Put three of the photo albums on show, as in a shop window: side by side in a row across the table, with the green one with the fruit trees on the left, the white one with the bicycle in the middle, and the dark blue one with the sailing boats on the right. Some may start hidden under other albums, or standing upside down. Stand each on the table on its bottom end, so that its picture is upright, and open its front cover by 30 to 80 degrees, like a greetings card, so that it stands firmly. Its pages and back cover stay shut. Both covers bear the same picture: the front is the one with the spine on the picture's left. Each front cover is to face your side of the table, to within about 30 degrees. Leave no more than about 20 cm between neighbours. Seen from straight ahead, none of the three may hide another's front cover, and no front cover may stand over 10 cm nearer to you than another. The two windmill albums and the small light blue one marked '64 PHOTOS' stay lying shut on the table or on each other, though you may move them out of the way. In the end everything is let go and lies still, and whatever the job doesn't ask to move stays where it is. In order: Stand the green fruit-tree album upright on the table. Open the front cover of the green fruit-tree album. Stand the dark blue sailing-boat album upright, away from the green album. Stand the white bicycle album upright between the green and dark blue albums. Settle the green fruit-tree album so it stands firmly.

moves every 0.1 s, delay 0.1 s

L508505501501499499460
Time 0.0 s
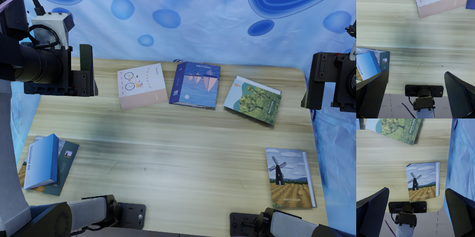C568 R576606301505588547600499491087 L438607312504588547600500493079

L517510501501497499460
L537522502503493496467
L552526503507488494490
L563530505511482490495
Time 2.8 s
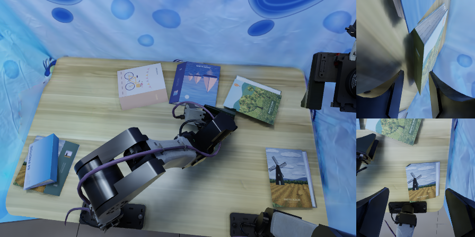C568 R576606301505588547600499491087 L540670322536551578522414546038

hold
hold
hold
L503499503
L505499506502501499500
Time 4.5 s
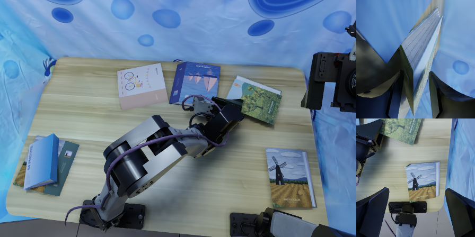C568 R576606301505588547600499491087 L547673333536546581519411542039

L501501501500503500500
hold
hold
hold
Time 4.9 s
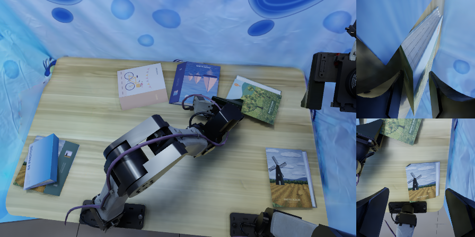C568 R576606301505588547600499491087 L547673333537546580520411542039

hold
hold
hold
hold
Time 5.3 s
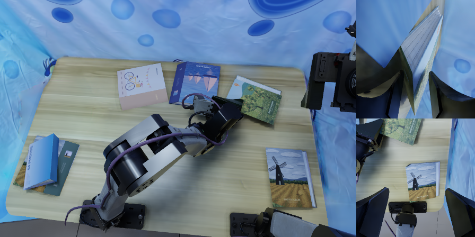C568 R576606301505588547600499491087 L548673333538546580520411542039

L500499500500500500461
L500499500500500500461
L500498500500500500472
L500497500500500500473
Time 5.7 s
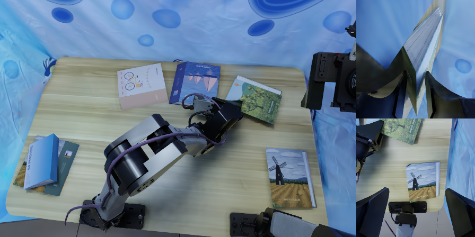C568 R576606301505588547600499491087 L547674333538547580521412542027

L500498500500500500473
L500498500
L500498500
L500498500
L500498500
L500498500
L500498500
L500492500502499504490
L500487499504499509490
L500475499509498518490
L498464499513497527490
L498457497517497533490
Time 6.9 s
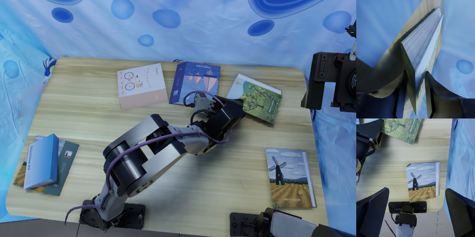C568 R576606301505588547600499491087 L549669333531546583534413536026

L497454497518496537490
L495456499519495538490
L493456501520494539490
L490459502520493539490
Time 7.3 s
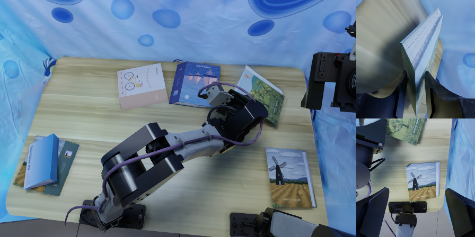C568 R576606301505588547600499491087 L553658332518540590562424521026

L489462503521492539490
L491466504521492539490
L493472504521492539490
L485474504519492538490
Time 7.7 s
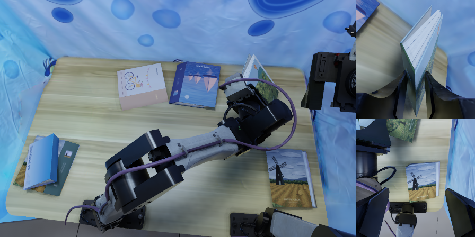C568 R576606301505588547600499491087 L553648333505526596585448509026

L476470505519492536490
L460455508519492531490
L448446508520492527490
L435439506519493525490
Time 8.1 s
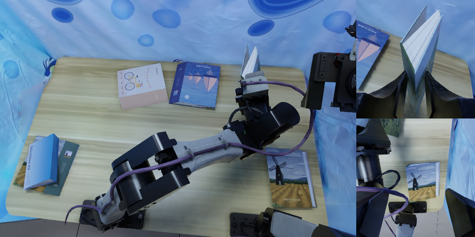C568 R576606301505588547600499491087 L544643334499512599598482503026

L430425507520493521490
L424424507520494518490
L422432503519496517490
L422452498516498518490
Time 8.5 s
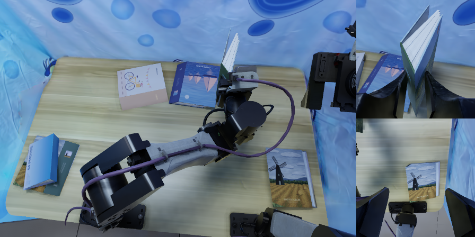C568 R576606301505588547600499491087 L523628337493498600600502507026

L424466495514501519490
L427478493513504518490
L429484492512505516490
L432487491511507512490
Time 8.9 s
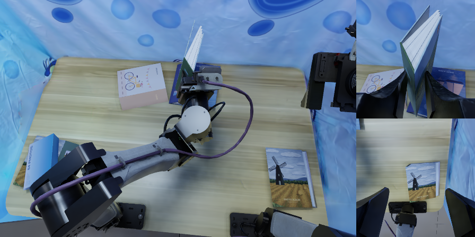C568 R576606301505588547600499491087 L496625336491490599596524511026

L435488490510509509490
L436489489509511504490
L438491489508512501490
L442495488506514497490
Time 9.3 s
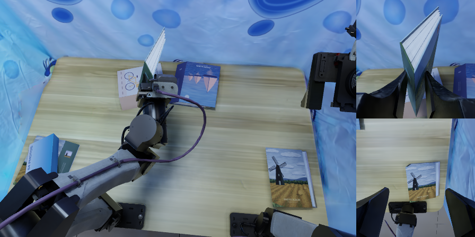C568 R576606301505588547600499491087 L468624334492484598594531512026

L446502489503516495490
L452507489500519493490
L457511489498520491490
L463514488497522489490
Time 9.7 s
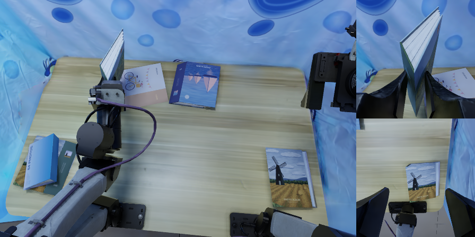C568 R576606301505588547600499491087 L438625332493483598596525511026

L467516488496523488490
L468518484495524487490
L469518481495523487490
L475520473494522487490
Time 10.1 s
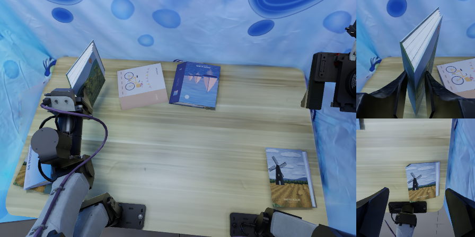C568 R576606301505588547600499491087 L416636326497495600599510503026

L480516468495520489490
L491511470498518493490
L497511475498516496490
L506509486500514499490
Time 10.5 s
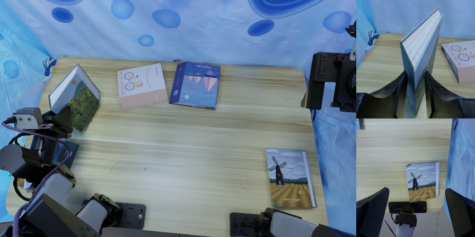C568 R576606301505588547600499491087 L407643316503502600600497497026

L510507493501511502490
L511503498503508503490
L508501499503505504490
L506500498503504503490
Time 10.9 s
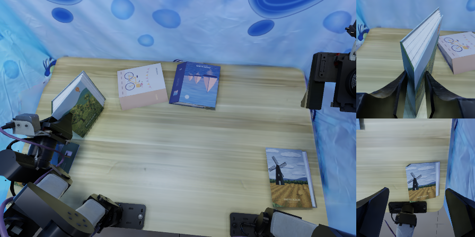C568 R576606301505588547600499491087 L408645315511502599599496489026

L506501498502503502490
L506501498501502502490
L506501498
L506501498
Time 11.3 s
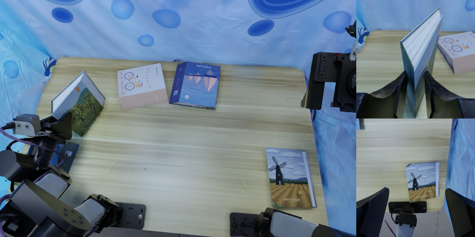C568 R576606301505588547600499491087 L408645315512501599599498488026

L506501498
L506501498
L505501498
L503499499
L501498499
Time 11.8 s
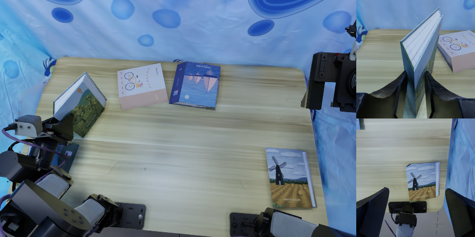C568 R576606301505588547600499491087 L409646315513501599599498487026

L501498500
hold
hold
hold
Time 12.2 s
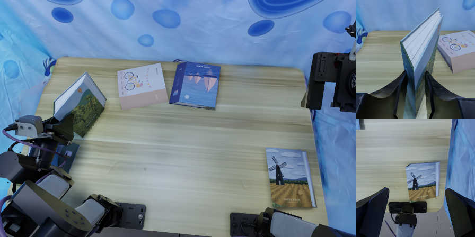C568 R576606301505588547600499491087 L410645315513501599599499487026

L499502500
L499504500
L499506500
L499508500
L499508500
L499506501
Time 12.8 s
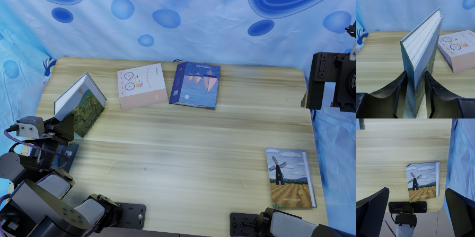C568 R576606301505588547600499491087 L410646315513500599599500487026

L500505501
L500505501
L499506500
L499505500
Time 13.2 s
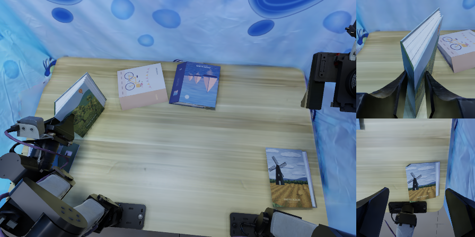C568 R576606301505588547600499491087 L410646315513500599599501487026

L499505500
L500504500
L500504500
L500504500
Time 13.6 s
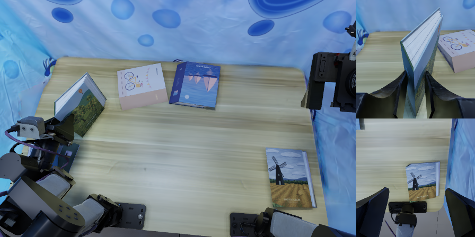C568 R576606301505588547600499491087 L410646315513500599599501487026

L500504500
L500504500
L500503500
L500503499
L500503499
L500503500
L500502500
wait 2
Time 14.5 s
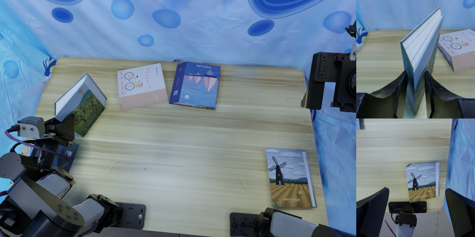C568 R576606301505588547600499491087 L410647315513501599599500487027

L500501500500500499529
L500501500500500499529
L500501500500500499525
hold
L500498500
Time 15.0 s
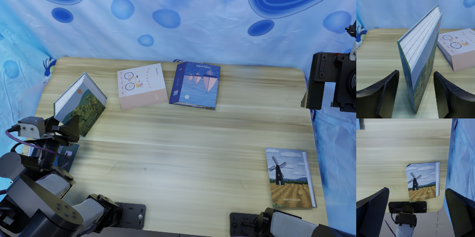C568 R576606301505588547600499491087 L410648315513501599599498487054

L500498500
L500498500
L500496498
L500493496
L499485487
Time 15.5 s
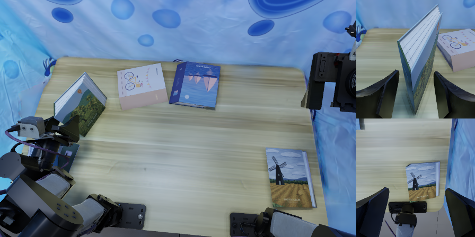C568 R576606301505588547600499491087 L409647314512501599599498488054

L498476479
L499468474500502502500
L502466474499503501500
L503460483498503503500
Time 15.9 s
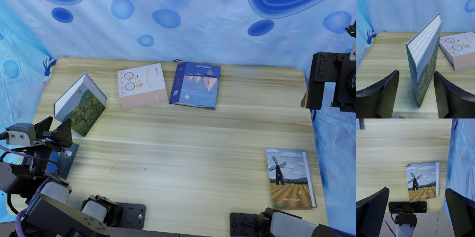C568 R576606301505588547600499491087 L407636306509499600600503491054

L504456491497503506500
L505458503494503507500
L506462511491501507500
L508472521485501506500
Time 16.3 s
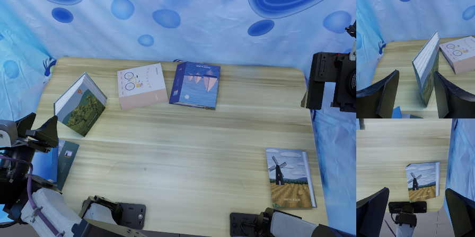C568 R576606301505588547600499491087 L407622307511501599599513488054

L509480527480500507500
L509490532473501508500
L508501535467503509500
L510516536460506510500
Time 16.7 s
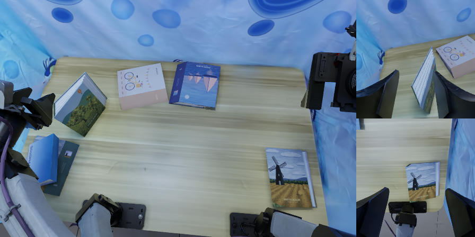C568 R576606301505588547600499491087 L412611320518520596596519479054

L512523533456509512500
L516530527455513513500
L516532521455517513500
L517541514456518510500
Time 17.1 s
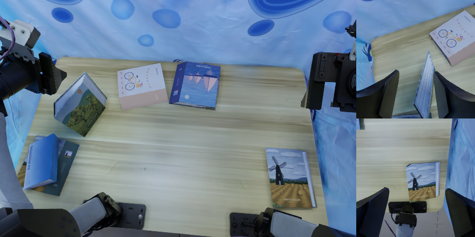C568 R576606301505588547600499491087 L416617337526559577590514458054

L517546509456518507500
L516541497464515504500
L513531490471511502500
L508514483482507501500
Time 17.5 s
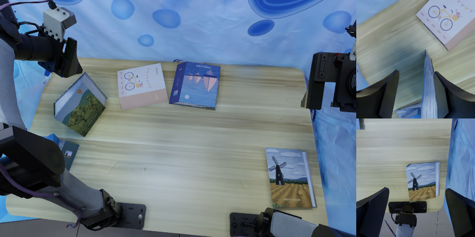C568 R576606301505588547600499491087 L420632345533583546582499442054

L506501485490505501500
L505497487495504500500
L505496491497503500500
L505496494498503500500
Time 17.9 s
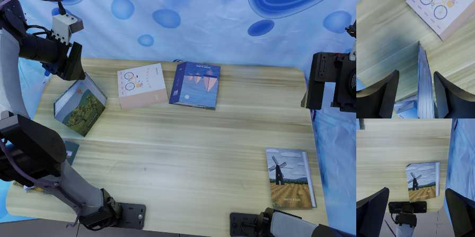C568 R576606301505588547600499491087 L420633342533586539581496441054

L504495494498503500500
L504496496499503500500
L503498498
L502501498
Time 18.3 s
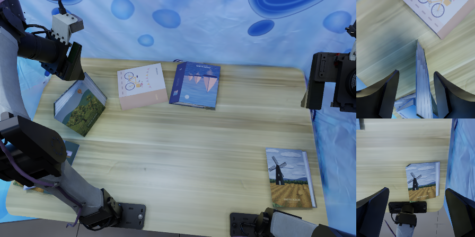C568 R576606301505588547600499491087 L421631341533586537579496439054

hold
hold
hold
hold
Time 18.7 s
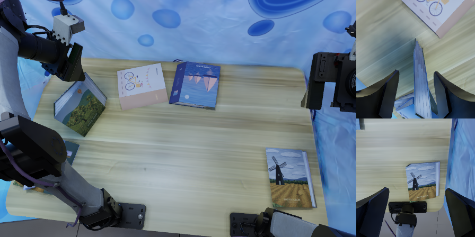C568 R576606301505588547600499491087 L422632341534587536579495439054

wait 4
L501503501
L503506502500498500500
L506513504
L508521504500497499500
L508523507500497500500
L507519510502497501500
L504511512504497502500
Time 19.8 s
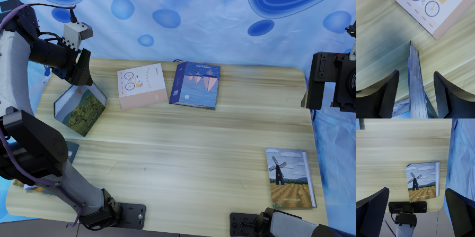C568 R576606301505588547600499491087 L425640342536587533579491439054

L503509509504497502500
L500505506503497502500
L498502503503497501500
L498499502503497501500
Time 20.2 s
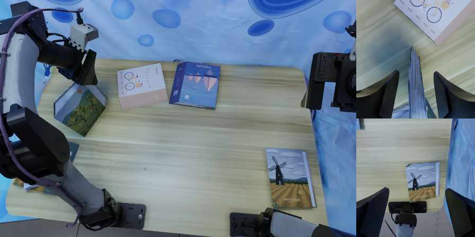C568 R576606301505588547600499491087 L426642344535587535579493439054

L499499500502498501500
L499498499502498501500
L499498499
L499497499
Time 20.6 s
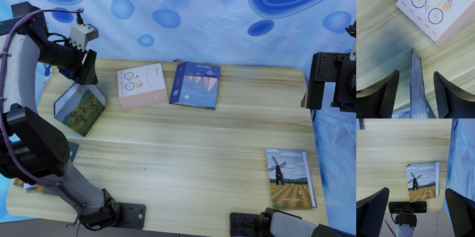C568 R576606301505588547600499491087 L426644344535587535579492440054

L499494500
L499493500
L499495500
hold
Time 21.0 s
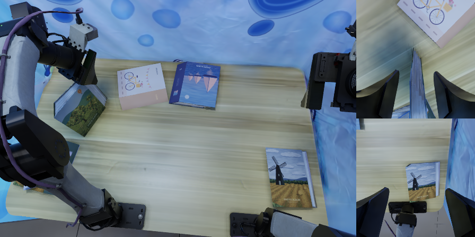C568 R576606301505588547600499491087 L425642344533586538580495441054

hold
L500502499
L500502499
L500502499
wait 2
L500501500499500500460
L500501500499500500460
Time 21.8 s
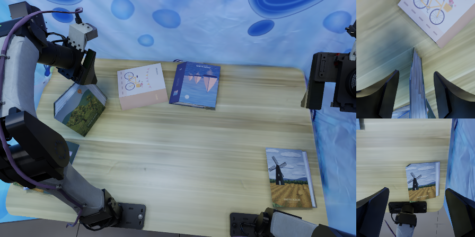C568 R576606301505588547600499491087 L425642344533587537580495441026

L500501500499500500462
L500501500499500500485
L500501500499500500493
hold
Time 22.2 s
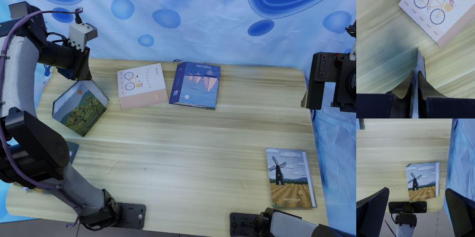C568 R576606301505588547600499491087 L425642344533587538580495441004

hold
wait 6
L503499498501500501497
L505497495502500503497
L514492484507501507497
